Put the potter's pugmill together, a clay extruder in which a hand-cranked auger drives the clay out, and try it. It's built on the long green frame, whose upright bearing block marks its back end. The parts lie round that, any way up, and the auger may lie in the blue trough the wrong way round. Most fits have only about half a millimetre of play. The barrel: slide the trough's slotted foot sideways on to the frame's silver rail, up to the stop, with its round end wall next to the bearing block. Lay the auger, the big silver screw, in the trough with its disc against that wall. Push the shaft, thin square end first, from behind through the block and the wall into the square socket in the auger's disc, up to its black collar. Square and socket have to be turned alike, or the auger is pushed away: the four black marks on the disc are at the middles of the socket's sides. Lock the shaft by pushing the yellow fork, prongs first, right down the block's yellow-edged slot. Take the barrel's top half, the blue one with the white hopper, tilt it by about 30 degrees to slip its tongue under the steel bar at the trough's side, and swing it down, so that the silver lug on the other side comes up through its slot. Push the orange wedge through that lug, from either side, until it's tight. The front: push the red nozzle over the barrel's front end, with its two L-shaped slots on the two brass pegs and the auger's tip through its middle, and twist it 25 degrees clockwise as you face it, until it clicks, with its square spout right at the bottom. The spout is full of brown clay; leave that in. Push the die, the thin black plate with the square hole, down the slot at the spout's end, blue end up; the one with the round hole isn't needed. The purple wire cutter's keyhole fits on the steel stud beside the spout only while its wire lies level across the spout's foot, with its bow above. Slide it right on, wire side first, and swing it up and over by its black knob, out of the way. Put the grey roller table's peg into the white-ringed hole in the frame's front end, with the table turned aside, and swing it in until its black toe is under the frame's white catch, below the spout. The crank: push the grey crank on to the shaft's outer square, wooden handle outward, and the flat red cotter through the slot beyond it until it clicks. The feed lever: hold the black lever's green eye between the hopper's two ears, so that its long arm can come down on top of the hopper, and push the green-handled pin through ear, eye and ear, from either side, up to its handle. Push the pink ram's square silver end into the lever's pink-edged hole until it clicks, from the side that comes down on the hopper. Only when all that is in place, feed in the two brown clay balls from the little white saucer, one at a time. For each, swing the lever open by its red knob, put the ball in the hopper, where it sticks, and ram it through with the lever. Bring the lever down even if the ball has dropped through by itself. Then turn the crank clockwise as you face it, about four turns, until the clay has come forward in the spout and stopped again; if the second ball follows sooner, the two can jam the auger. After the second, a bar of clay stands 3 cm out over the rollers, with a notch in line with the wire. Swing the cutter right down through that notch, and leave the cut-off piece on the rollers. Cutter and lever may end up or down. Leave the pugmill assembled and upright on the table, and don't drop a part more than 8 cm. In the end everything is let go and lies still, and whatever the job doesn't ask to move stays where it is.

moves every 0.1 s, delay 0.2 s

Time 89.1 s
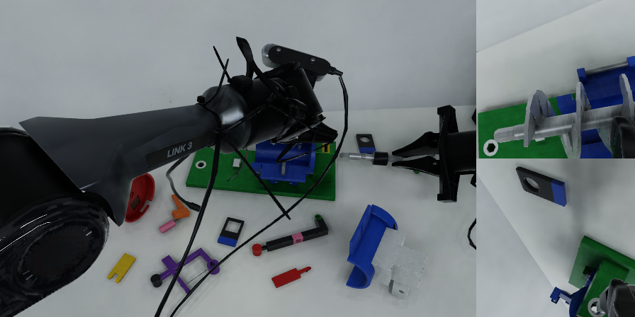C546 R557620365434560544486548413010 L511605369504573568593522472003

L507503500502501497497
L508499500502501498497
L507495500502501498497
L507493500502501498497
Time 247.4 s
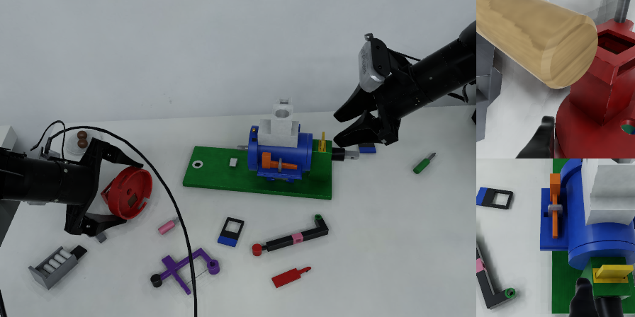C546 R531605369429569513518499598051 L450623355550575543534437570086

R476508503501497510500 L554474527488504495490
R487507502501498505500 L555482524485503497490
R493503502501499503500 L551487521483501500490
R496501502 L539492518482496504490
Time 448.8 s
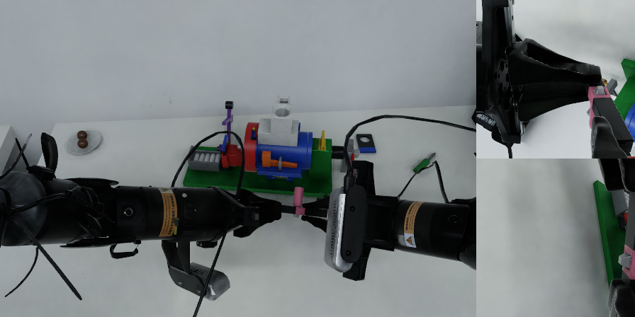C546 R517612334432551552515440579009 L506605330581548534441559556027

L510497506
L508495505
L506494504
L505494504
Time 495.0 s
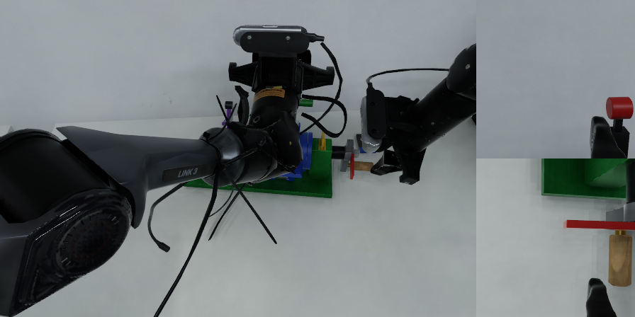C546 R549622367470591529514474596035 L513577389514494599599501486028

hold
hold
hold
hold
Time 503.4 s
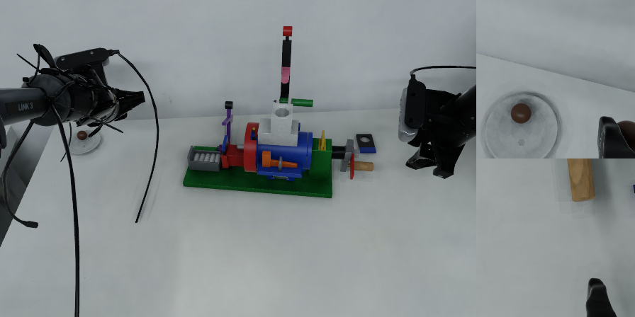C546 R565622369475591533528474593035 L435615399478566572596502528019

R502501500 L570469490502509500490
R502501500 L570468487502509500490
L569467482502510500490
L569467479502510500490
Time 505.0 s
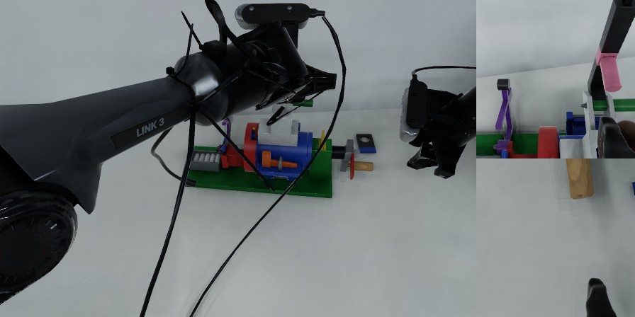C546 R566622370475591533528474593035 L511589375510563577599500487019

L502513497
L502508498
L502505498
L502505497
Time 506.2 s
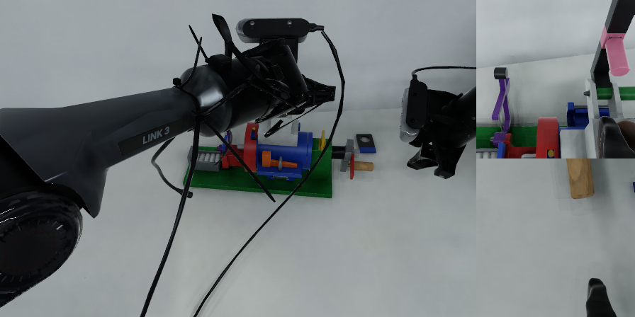C546 R566622370475591533528475593035 L511593374510564576599500487019

hold
L500502500
L501505500
L501507501
L501508501
L501509500
L500508500
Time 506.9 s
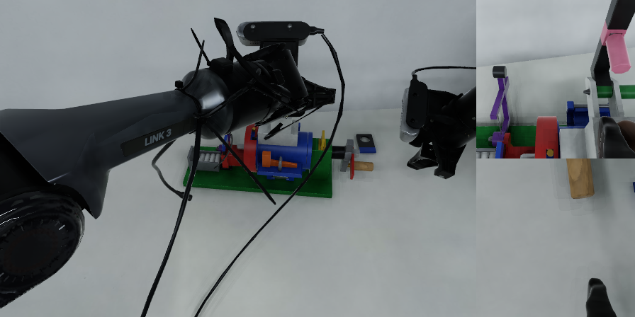C546 R566622370475591533528475593035 L511595374510564576599500487019

L500505500
L500502500
hold
hold
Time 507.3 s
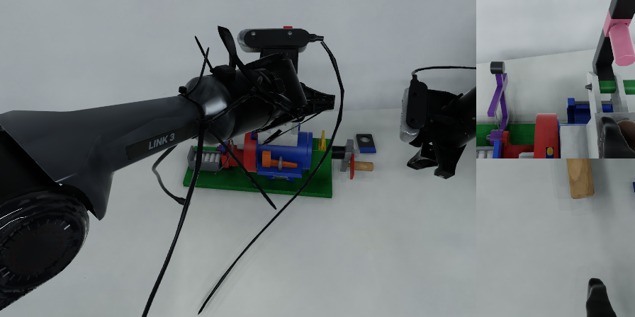C546 R566622370475591533528475593035 L511597374510564576599500487019

L500501500500501500514
L500501500500501500510
L500500500500501500508
hold
hold
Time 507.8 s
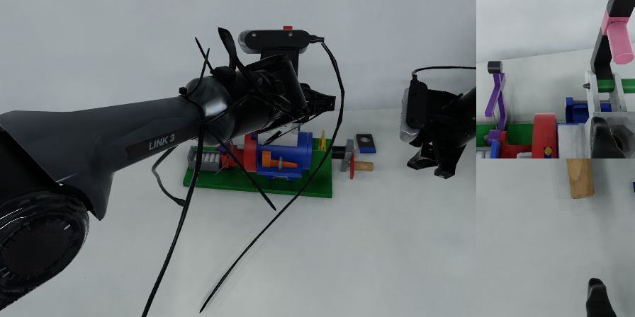C546 R566622370475591533528475593035 L512597374511564576599500486028

hold
L498496496
L497493492
L497486486500499500500
L498480481
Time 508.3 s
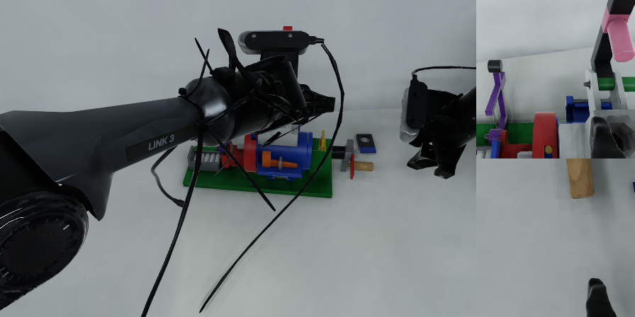C546 R566622370475591533528475593035 L511597374511565576599500486028

L499484484
L498491491
L498497496
L497500498
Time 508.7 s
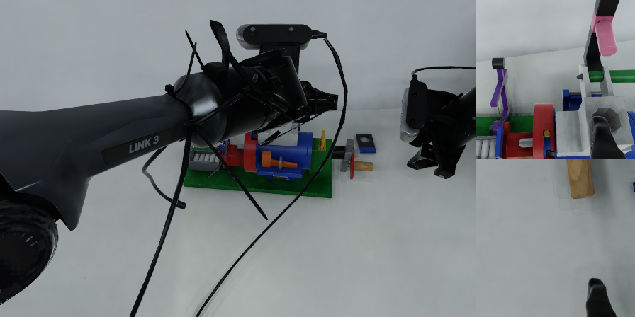C546 R566622370475591533528475593035 L511592369511564576599500485028

L498499498
L498499498
L499498498
L499498499
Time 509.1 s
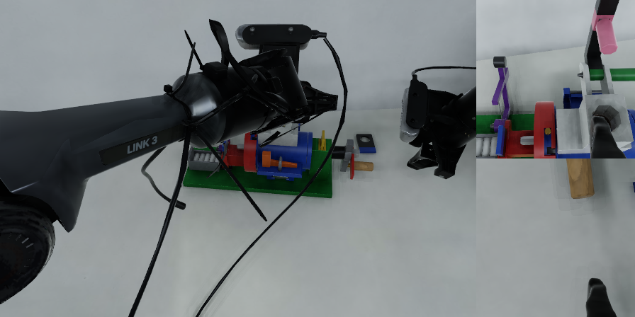C546 R566622370475591533528475593035 L511592369511564576599501486028

hold
hold
hold
hold
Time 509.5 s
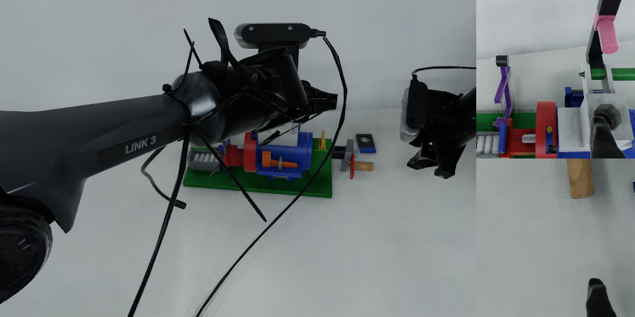C546 R566622370475591533528475593035 L511592369510564576599501486028

L500491502503499499500
L500482505506499499500
L502469521513499498500
L504459537520500497500
L506455542523500497500
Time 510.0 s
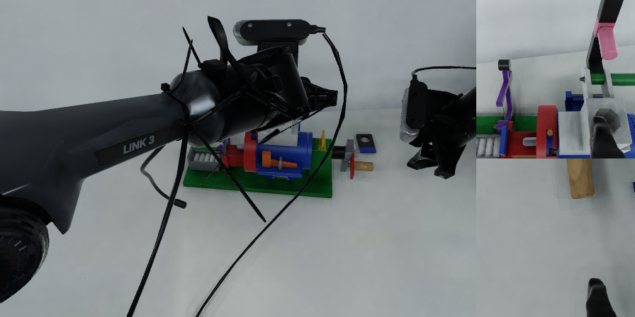C546 R566622370475591533528475593035 L511590370510562578599500487028

L506458541522501497500
L505473530515501498500
L504485521509502499500
L503494516505501499500
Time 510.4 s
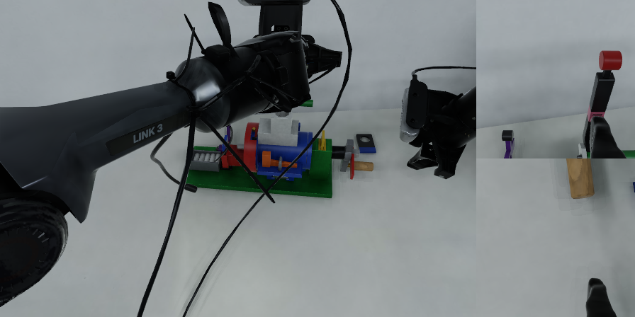C546 R566622370475591533528475593035 L512576381511543590599501487028

L503498513503501499500
L502499510
L502499507
L502499506
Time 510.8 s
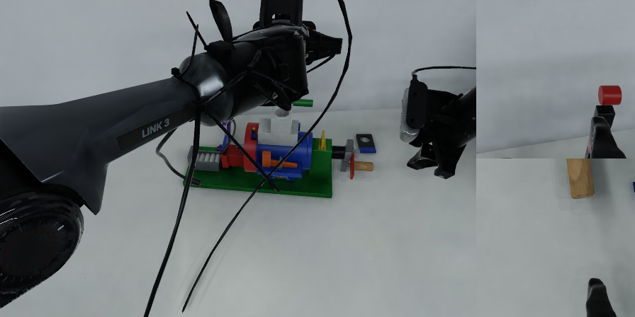C546 R566622370475591533528475593035 L513574385512538592599500487028

L502499505
L501499505
L501500505
L501500504
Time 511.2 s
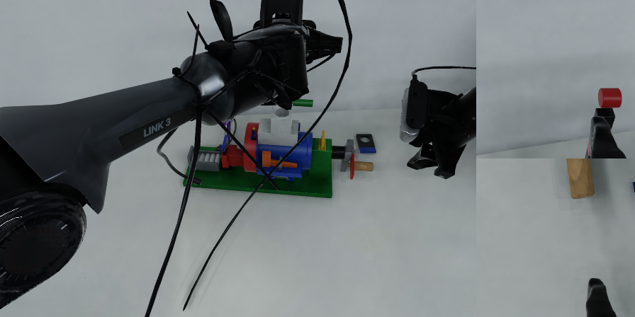C546 R566622370475591533528475593035 L513574385512537592599500487028

L501500503
hold
hold
hold
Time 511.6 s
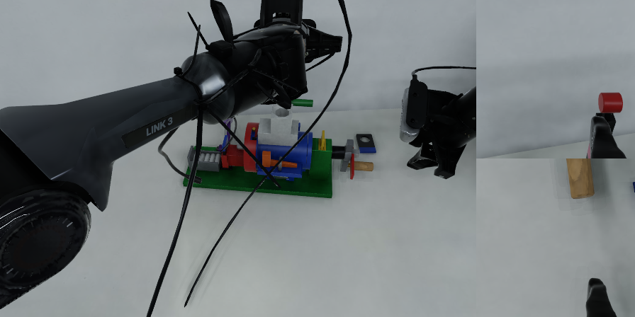C546 R566622370475591533528475593035 L514574386513537592599500486028

hold
L501502507
L501504512
L501505512
L501506510
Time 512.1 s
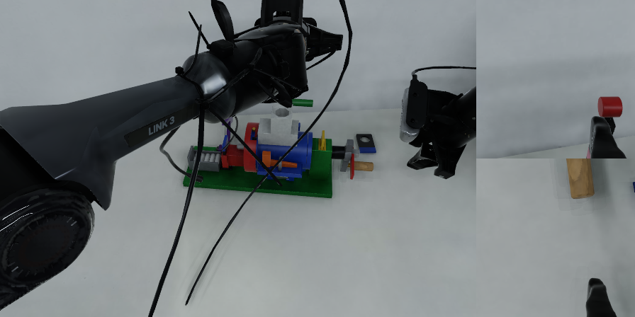C546 R566622370475591533528475593035 L514574388513536592599500486028

L502506509
L502505508
L502505508
L502504506
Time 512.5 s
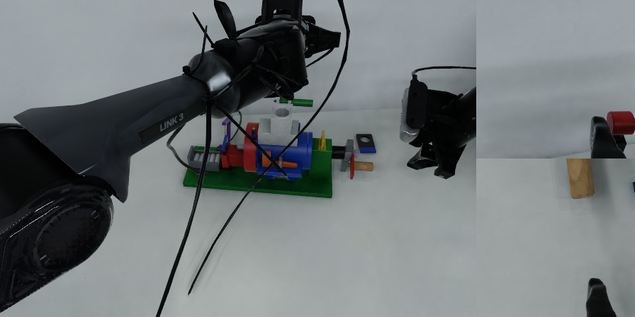C546 R566622370475591533528475593035 L514575391513536593599500486028

L502503505
L502504506
L502504506
L501503503
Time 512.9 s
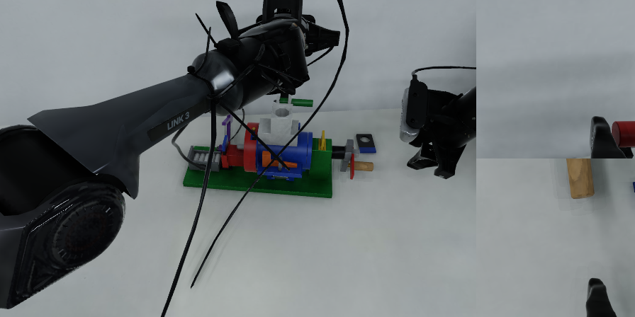C546 R566622370475591533528475593035 L514576394513536593599500486028

L501502501
hold
hold
L501502499
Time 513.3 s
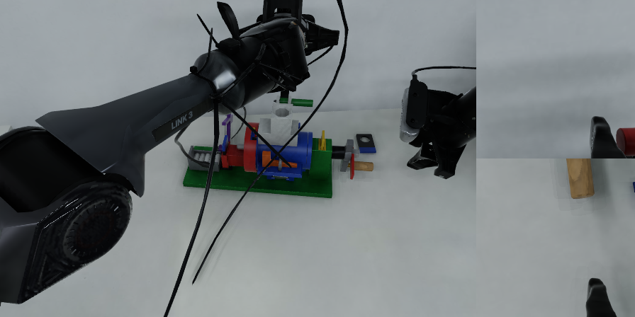C546 R566622370475591533528475593035 L515577395513536592599500486028

L501502499
L500502499
hold
hold
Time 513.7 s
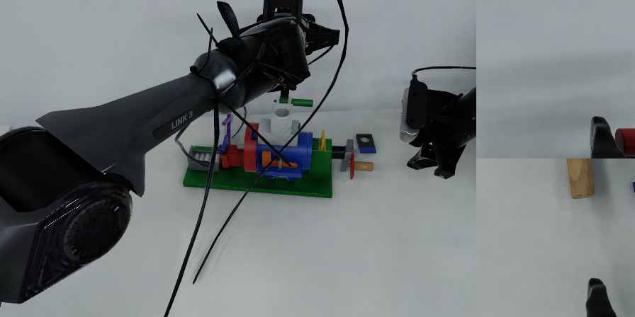C546 R566622370475591533528475593035 L515577395513536592599500486028

L500501499501500500495
L500501499501500500495
L500501499500500500490
L500500499500500501490
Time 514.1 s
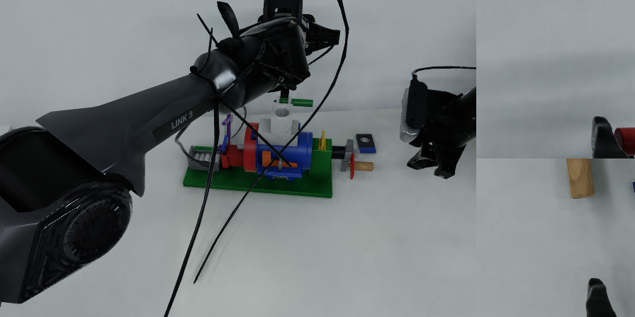C546 R566622370475591533528475593035 L515577395513536592599499486026

L500499500500500501490
L500499500500500500492
L499499500500500500493
L500499500500500500495
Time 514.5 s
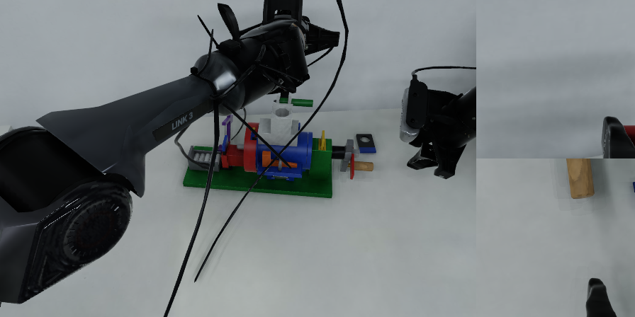C546 R566622370475591533528475593035 L515577395513536592599500486014

L500499500500500500495
L500499500500500500505
hold
hold
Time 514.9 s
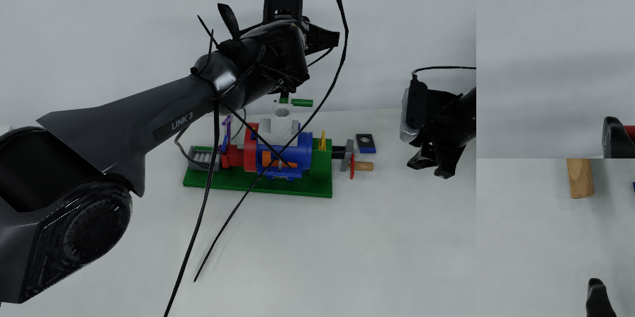C546 R566622370475591533528475593035 L515577395513536592599500486014

hold
L499498494499500500500
L498496488497500500500
L495495475494500500500
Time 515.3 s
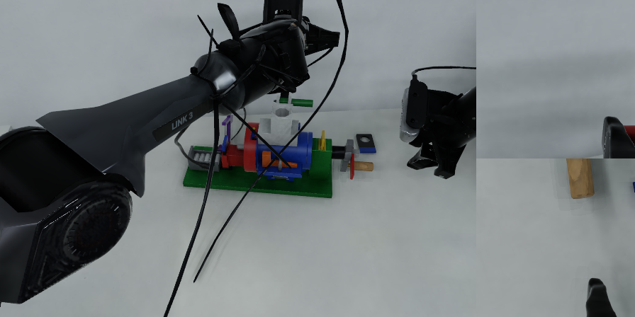C546 R566622370475591533528475593035 L515577395513536592599500486014

L494494463491500501500
L495499456490500502500
L495504454489500502500
L496504468492500502500
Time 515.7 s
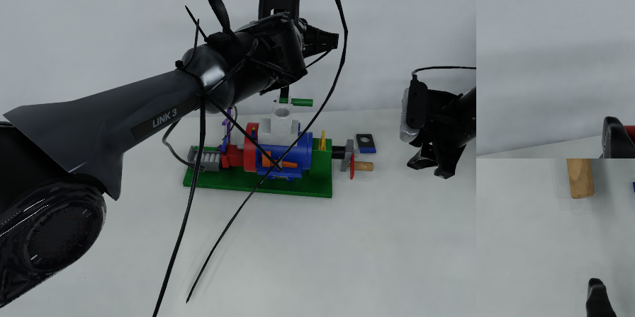C546 R566622370475591533528475593035 L513576388513543589599499486014

L496509469492500502500
L496514466492500502500
L496512473494500501500
L496517473493500501500
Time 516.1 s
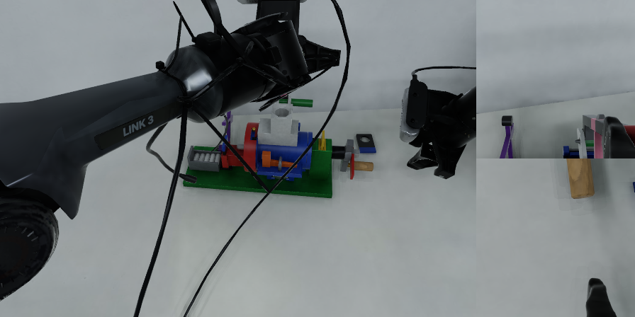C546 R566622370475591533528475593035 L511578376512552584599500486014

L496523472491500501500
L497519478493500501500
L497522480493499501500
L498524482493499501500
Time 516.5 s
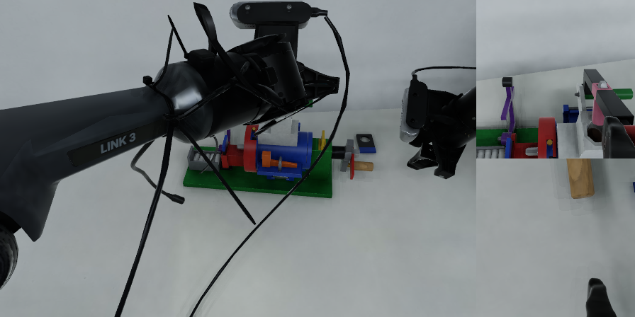C546 R566622370475591533528475593035 L510584367511559580599501485014

L498525482493499501500
L498525485493499501500
L499522489494500501500
L499519492495500500500
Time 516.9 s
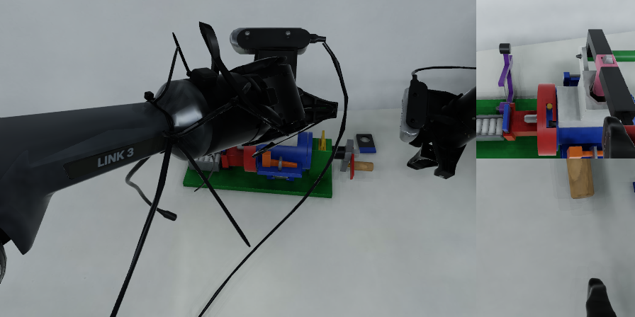C546 R566622370475591533528475593035 L510591362510565575599501486014

L499517493496500501500
L500515494496500501500
L500514496497500501500
L499516496497500501500
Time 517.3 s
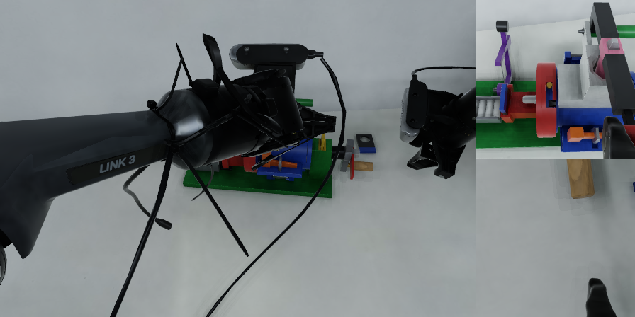C546 R566622370475591533528475593035 L509595360510568572599500486014

L499517496497500501500
L500518496496500502500
L500515497497500501500
L500512497
